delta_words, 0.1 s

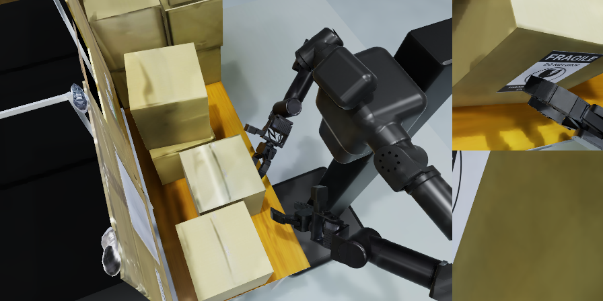R 102 1253 574, -46 48 -74, -23 74 63, 103. L 195 1141 416, -50 65 57, 86 38 34, 103. Camera 1356, 0 87 49, 100 0 0

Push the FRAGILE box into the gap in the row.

R left 56 up 3 near 18 tipleft 1 L right 0
